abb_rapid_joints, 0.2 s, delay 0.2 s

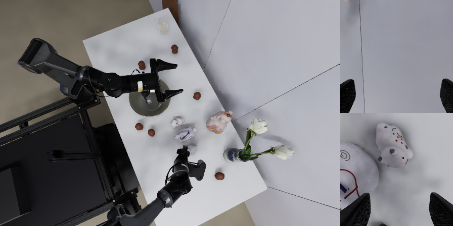R joints 9 95 -53 24 39 30, 323 -191 104, 19 32 -93, -58 -72 -37, 61. L joints -45 89 -74 81 33 92, 408 65 375, 95 -20 -23, 21 98 1, 87. Camera 279 -163 953, 10 21 -97, 91 -41 0
T_ROB_R: MoveAbsJ [8.8,94.9,-53.2,23.9,39.1,29.7], vmax, fine, tool0;
T_ROB_R: g_MoveTo 60.7;
T_ROB_L: MoveAbsJ [-44.8,88.5,-73.6,81.3,33.4,92.1], vmax, fine, tool0;
T_ROB_L: g_MoveTo 87.5;

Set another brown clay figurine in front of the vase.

T_ROB_R: MoveAbsJ [17.1,96.2,-54.0,31.4,44.5,46.4], vmax, fine, tool0;
T_ROB_R: g_MoveTo 61.6;
T_ROB_L: g_MoveTo 88.3;
